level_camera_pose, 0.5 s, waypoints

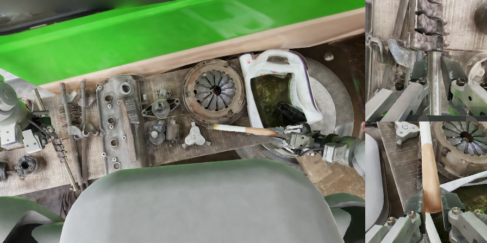R 260 1000 122, -64 71 29, 9 -30 95, 20. L -390 1016 114, 11 98 -16, -96 6 -26, 16. Camera 1120, 0 99 15, 100 0 0
R565750280436571529509470595020 L403754278511598484404506474016

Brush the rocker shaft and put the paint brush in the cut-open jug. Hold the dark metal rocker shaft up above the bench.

R565750280436571529509470595000 L403754278512598484404507474000
